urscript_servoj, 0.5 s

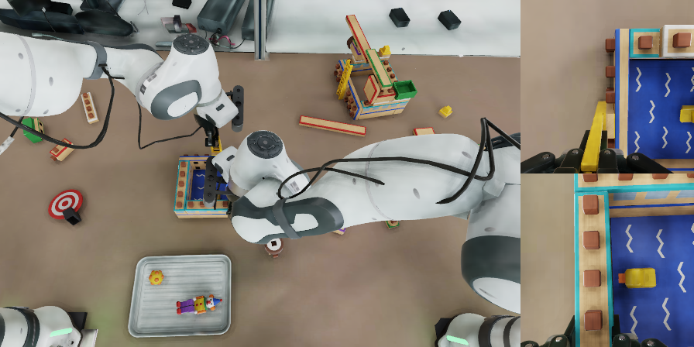R joints 57 38 3 -106 15 157 -44, 340 83 49, 1 27 -96, 100 2 2, 32. L joints -16 32 -24 -105 17 133 40, 517 134 113, -1 -1 -100, -100 -3 1, 10. Camera 11 -1 904, 45 0 -89, 2 -100 1
servoj([0.9889, 0.6546, 0.0518, -1.8533, 0.2533, 2.7318, -0.7736]) # right
rq_move(162) # right
servoj([-0.2814, 0.5620, -0.4248, -1.8273, 0.2977, 2.3212, 0.7036]) # left
rq_move(227) # left

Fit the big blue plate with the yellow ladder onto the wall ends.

servoj([0.9820, 0.6438, 0.0615, -1.8634, 0.2564, 2.7432, -0.7859]) # right
rq_move(254) # right
servoj([-0.2811, 0.5621, -0.4250, -1.8276, 0.2978, 2.3208, 0.7026]) # left
rq_move(161) # left
